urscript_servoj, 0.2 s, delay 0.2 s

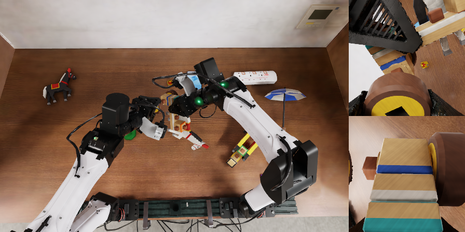R joints 24 99 84 -49 -37 -5, 329 13 195, 7 69 -72, 64 -59 -50, 31. L joints -20 65 48 -15 19 99, 318 77 234, 64 -58 -51, -40 31 -86, 51. Camera 14 29 860, 39 -2 -92, -2 -100 1
servoj([0.4258, 1.7241, 1.4673, -0.8634, -0.6416, -0.0843]) # right
rq_move(171) # right
servoj([-0.3526, 1.1267, 0.8385, -0.2690, 0.3286, 1.7349]) # left
rq_move(116) # left

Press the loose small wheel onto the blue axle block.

servoj([0.4665, 1.7222, 1.4642, -0.8535, -0.6088, -0.0492]) # right
rq_move(255) # right
servoj([-0.3654, 1.1273, 0.8343, -0.2932, 0.2782, 1.7267]) # left
rq_move(227) # left
